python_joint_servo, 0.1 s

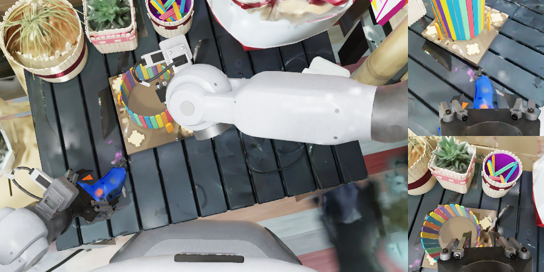R joints -5 72 -71 89 110 -22 53, 436 62 133, 36 16 -92, 43 -90 2, 35. L joints 84 -38 6 -101 -26 22 -2, 241 207 40, 38 -33 -87, -66 -75 0, 75. Camera 122 4 1240, 18 0 -98, 1 -100 0
right.servo_j([-0.081, 1.258, -1.238, 1.550, 1.917, -0.385, 0.921])
right.gripper.move(0.035)
left.servo_j([1.458, -0.664, 0.111, -1.763, -0.460, 0.387, -0.031])
left.gripper.move(0.075)

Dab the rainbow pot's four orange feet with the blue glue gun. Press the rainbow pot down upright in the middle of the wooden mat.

right.servo_j([-0.039, 1.211, -1.203, 1.683, 1.978, -0.396, 1.006])
right.gripper.move(0.036)
left.servo_j([1.547, -0.564, 0.049, -1.901, -0.521, 0.401, -0.072])
left.gripper.move(0.077)
